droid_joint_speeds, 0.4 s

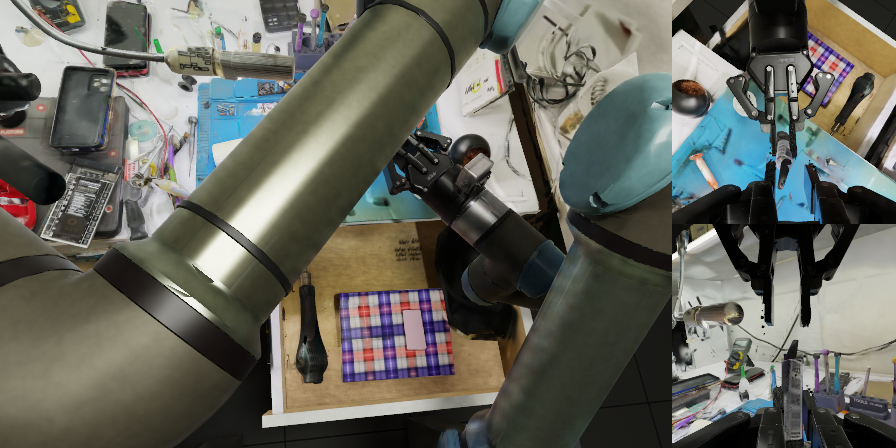R joints 72 -45 136 -266 -34 182, 540 -103 165, 79 61 -6, 60 -79 -11, 17. L joints 49 -57 59 -84 -102 -74, 565 -88 241, -25 -6 -97, -56 82 10, 26. Camera 193 42 776, 32 -9 -94, -9 -99 6

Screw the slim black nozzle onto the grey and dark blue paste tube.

[0.00, 0.00, 0.00, 0.00, 0.00, 0.00, 1.00, 0.05, 0.12, -0.15, 0.16, -0.14, 0.61, 0.71]
